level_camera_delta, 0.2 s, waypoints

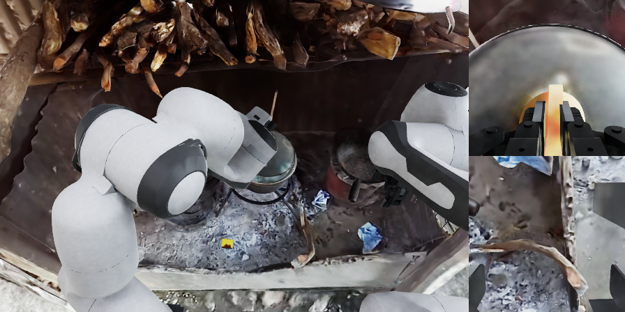R 395 647 422, 1 100 -3, -7 -3 -100, 85. L 112 751 690, 43 77 47, 68 6 -73, 10. Camera 1099, 0 76 64, 100 0 0

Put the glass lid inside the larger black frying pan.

L492485488500501498490
